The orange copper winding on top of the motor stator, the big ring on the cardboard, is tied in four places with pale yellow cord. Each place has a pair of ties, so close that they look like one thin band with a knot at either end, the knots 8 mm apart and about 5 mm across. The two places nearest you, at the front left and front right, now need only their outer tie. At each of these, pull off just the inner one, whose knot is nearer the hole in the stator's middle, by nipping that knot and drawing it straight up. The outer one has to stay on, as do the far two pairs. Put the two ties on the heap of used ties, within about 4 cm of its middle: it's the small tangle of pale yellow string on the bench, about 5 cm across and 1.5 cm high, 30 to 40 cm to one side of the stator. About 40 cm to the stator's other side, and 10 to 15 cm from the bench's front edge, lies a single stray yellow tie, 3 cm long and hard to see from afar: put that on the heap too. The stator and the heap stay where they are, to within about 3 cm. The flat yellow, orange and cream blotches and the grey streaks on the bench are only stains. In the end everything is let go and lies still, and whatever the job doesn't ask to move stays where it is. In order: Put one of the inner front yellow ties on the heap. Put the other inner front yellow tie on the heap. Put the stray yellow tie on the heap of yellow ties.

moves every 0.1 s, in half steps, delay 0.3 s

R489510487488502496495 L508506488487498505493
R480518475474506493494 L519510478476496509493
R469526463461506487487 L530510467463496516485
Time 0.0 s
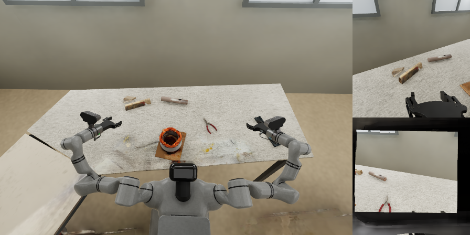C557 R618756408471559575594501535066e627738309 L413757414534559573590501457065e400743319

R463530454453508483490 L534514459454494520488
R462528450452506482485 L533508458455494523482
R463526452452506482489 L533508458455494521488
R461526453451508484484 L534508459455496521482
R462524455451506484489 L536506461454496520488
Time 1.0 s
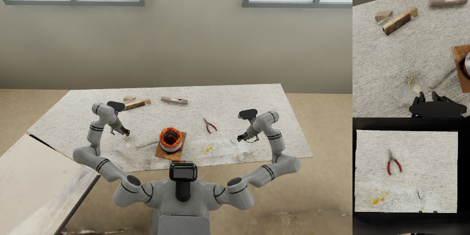C557 R602771386496599514598501518029e624715333 L428766394505599513595499470021e405714344

R490500497495502498500 L509502495494500502500e504474500
R497502497 L503500497e495474493
Re501488497 L499494503
Re501488497
hold
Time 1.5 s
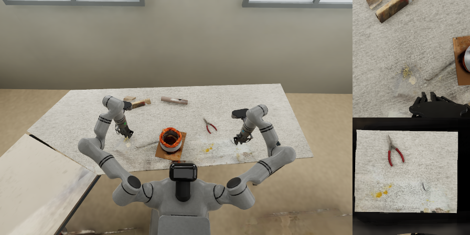C557 R598773383500600501599500515023e620711340 L432766391500600500596500471014e410708350

hold
hold
hold
hold
L533500496500512500500
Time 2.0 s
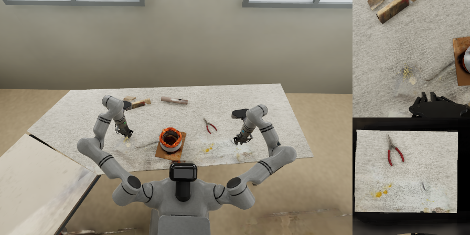C557 R598773383500600500599500515023e620710339 L431766391500600500596500472014e410707350

L567500490500524500500
L598500482498538501500
L612500479498544501500e542482531
L621498480499546498500e551474532
L620494483501544497500
L611498484500540500500
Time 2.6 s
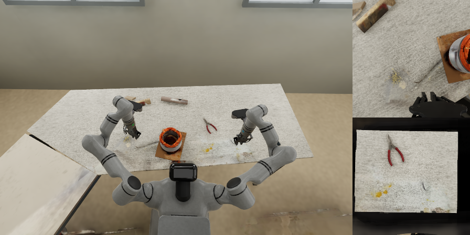C557 R598773383500600500599500515022e620709339 L446766388500600500589500454014e416707354

L601500483500538500500
L578500486500530500500e549478518
L562500489500524500500e540474510
L539496496500514500500
L522500496500508500500
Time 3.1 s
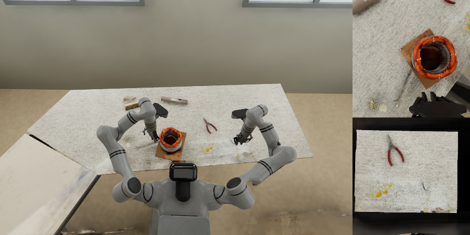C557 R598773383500600500599500515022e620709339 L475766384500600499565500424014e430703362

L507502497
hold
hold
hold
L517512504500492500500
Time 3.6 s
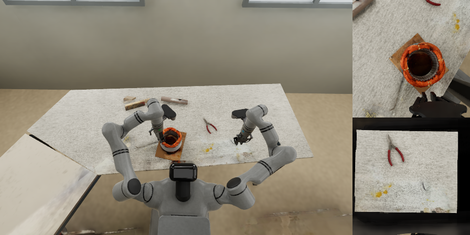C557 R598773383500600500599500515022e620709339 L481765383500600500560500420014e436700364

L531520510500486500500
L533520509500488500500
L518512504500494500500
L512512504500496500500
L513516506500494500500e506496500
L512516504e504496500
L510508503499496498500
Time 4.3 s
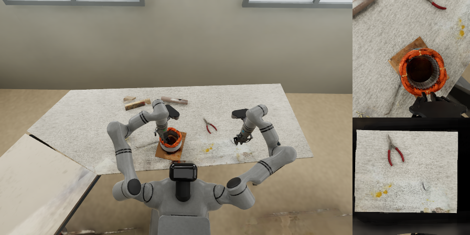C557 R598773383500600500599500515022e620709339 L486769385500600500567500426014e440702365

L505510502
L503514501
L499516498
L499516498
L500508500
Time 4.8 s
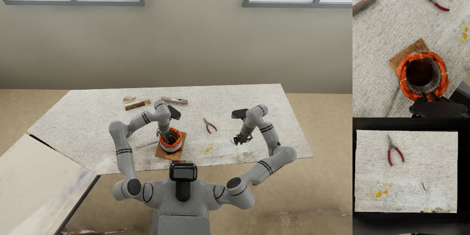C557 R598773383500600500599500515022e620709339 L488772386500600500569500428014e441702365

hold
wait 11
L499506498500500500495
L499508498500500500495
L501508497500500500488
L499506498498500501491
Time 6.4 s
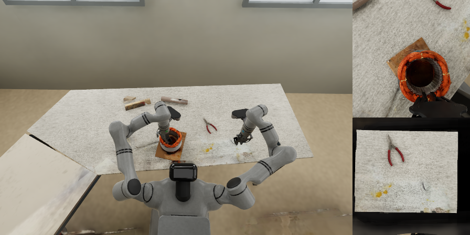C557 R598773383500600500599500515022e620709339 L488774386500600500569500428012e441703366

L497504499
hold
hold
L497498499
L497494499
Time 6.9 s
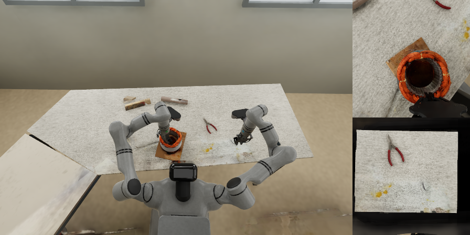C557 R598773383500600500599500515022e620709339 L488775386500600500569500428003e441703366

L497482499
L497472499
L489464498
L482466496
L475470501
L471474507
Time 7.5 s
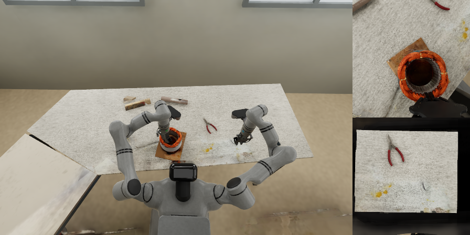C557 R598773383500600500599500515022e620709339 L488771385500600499569500428003e441702365

L476482509
L484490508
L489492506
L493494503e491486493
L496496501e493488494
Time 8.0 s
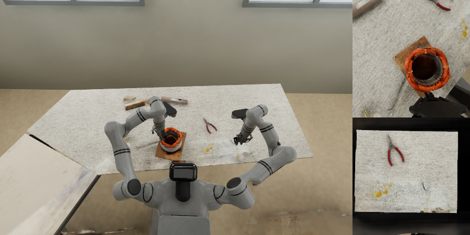C557 R598773383500600500599500515022e620709339 L482766386500600500569500428003e438698364

L501496502
hold
hold
hold
hold
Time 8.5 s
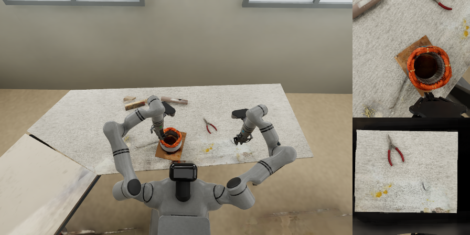C557 R598773383500600500599500515022e620709339 L481765387500600499569500428003e435697363

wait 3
L469502508502490499497
L435506516502482499497
L400510525500474500497
L387510530500468500497
L379512531499464503497
L381512530500466500497
L376518529500464500497
L370522530500460500497
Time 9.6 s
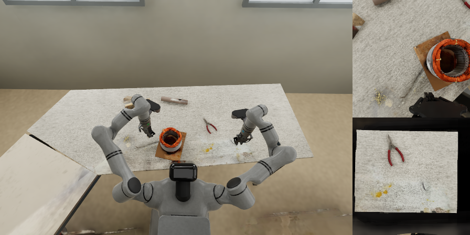C557 R598773383500600500599500515022e620709339 L461767392500600500582500443003e423698358

L390538525498466501497
L407554520499472503497
L439570514498482501497
L454582509498490501497
L472580504498492501497
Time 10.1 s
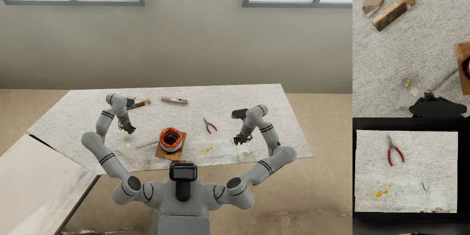C557 R598773383500600500599500515022e620709339 L431773400500600501595500470003e413701351

L477574502498492501497
L484558502
L487548499498496501497
L493530498
L495520498
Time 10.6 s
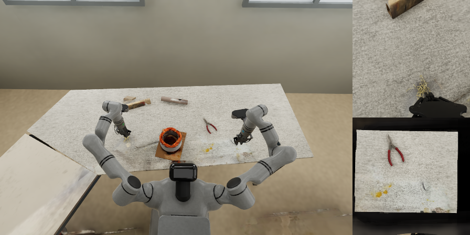C557 R598773383500600500599500515022e620709339 L422791403500600501598500478003e411709351

L496510500
L497506497
L499504496
L499504496
L499502496
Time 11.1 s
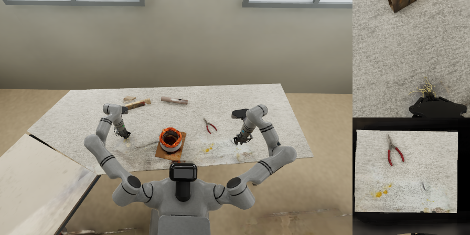C557 R598773383500600500599500515022e620709339 L420796404500600501598500480003e411713351

hold
hold
L497502499500498500514
L500502500500498500510
L500500500500500500506
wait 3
L514468497500494500500
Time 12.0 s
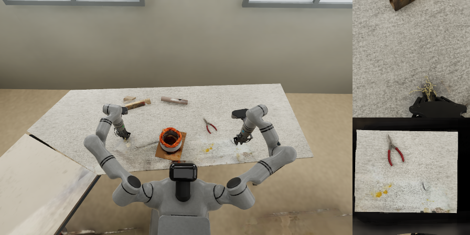C557 R598773383500600500599500515022e620709339 L420797403500600500598500481012e411712351

L526438495500486500500
L537406497502482499500
L542392493502478499500
L563392491502476499500
L581398487500472500500
L606428481500468500500
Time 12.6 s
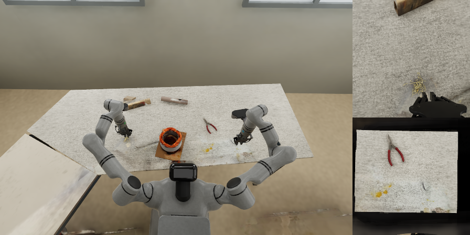C557 R598773383500600500599500515022e620709339 L426783401500600500600500493012e412706351

L622458478502464499500
L631486472499468498500
L631498472500468500500
L627504474500470500500
L623504475500474500500
